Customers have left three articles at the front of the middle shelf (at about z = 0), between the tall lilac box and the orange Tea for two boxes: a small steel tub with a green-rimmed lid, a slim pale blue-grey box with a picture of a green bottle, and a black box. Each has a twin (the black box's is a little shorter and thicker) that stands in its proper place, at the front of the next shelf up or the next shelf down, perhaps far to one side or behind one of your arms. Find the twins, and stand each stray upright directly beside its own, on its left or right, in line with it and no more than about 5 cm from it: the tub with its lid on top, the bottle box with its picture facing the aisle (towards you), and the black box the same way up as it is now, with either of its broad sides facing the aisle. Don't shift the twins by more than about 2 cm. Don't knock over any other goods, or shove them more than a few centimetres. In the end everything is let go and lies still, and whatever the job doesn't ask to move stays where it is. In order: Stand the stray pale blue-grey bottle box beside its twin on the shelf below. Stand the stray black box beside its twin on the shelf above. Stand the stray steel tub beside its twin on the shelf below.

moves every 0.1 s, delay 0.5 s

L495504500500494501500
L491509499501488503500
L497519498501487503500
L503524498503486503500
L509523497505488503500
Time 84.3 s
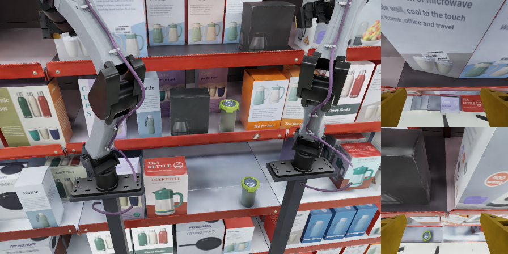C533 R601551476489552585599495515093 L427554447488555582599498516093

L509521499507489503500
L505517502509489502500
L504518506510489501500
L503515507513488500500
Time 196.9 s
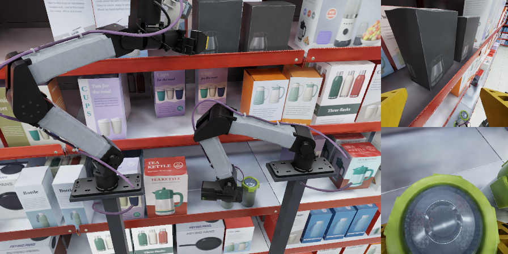C533 R548724465512567573599498485061 L507559458567515573573500432092

R493497486500496504500
R493495479500494503500
R490494474500492504500
R488485473500490504500
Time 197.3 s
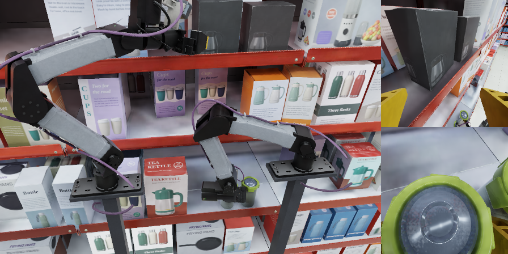C533 R549723464514567573599496485081 L507559458567515573573500432092

R489475473500490503500
R486458477500490504500
R479447480500490506500
R476451484499493509500
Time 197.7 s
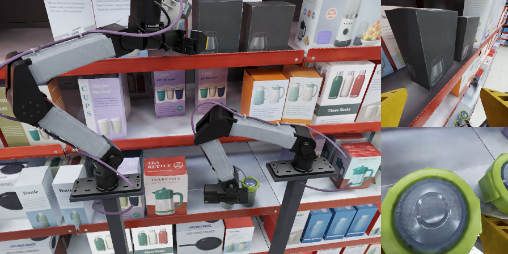C533 R551723460511567574599493492081 L507559458567515573573500432092

R476462486499494510500
R481479490499497508500
R485489492500498506500
R487493494500499505500
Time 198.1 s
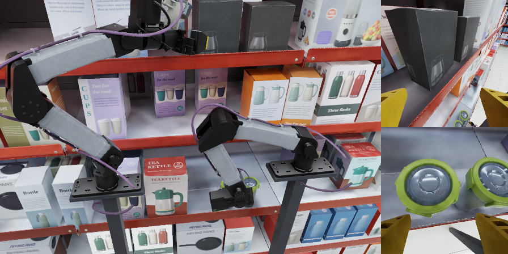C533 R552713453504566575599489504081 L507559458567515573573500432092

R486494495499499506500
R485494495499500507500
R485494495499500507500
R484494495499500507500
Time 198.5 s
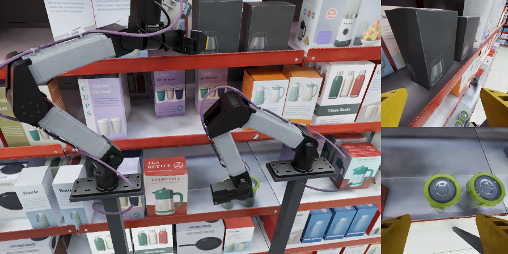C533 R549705451499567575599492508081 L507559458567515573573500432092

R484494495499500507500
R484495495499500507500
R483495495499500507500
R483495495499500508500
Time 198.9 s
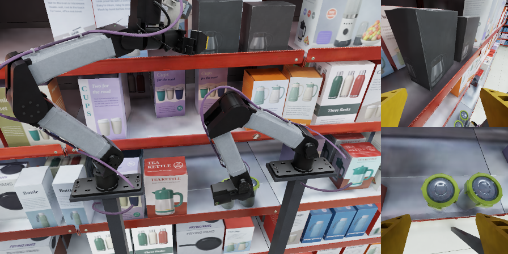C533 R550705451499566575599491509081 L507559458567515573573500432092

R483495495499500508500
R483495495499500508500
R483495495499500508500
R483495495499500508500
R485495495499500507500
R488497496500500506500
R492499497500500504500
R494500498
R495500499
R495500499
R495500499
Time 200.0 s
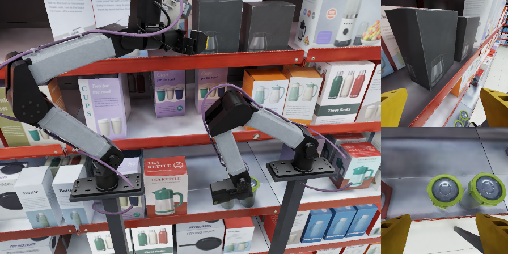C533 R547703450497567574599495509081 L507559458567515573573500432092

R495500499
R495500499
R495500499
R495500499
R495500499
R495500500
R496500500
R497500500
R497500500
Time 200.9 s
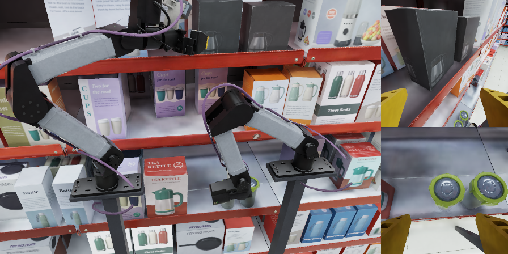C533 R547703450496567574600496509081 L507559458567515573573500432092

R497500500
R497500500
R497500500
R498500500
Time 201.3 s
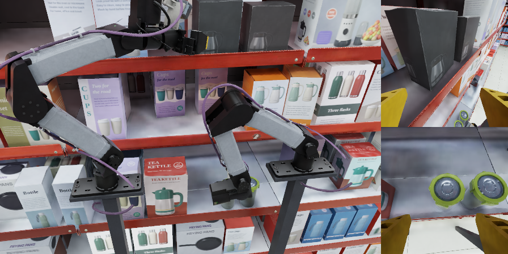C533 R547703450496567574600496509081 L507559458567515573573500432092

done
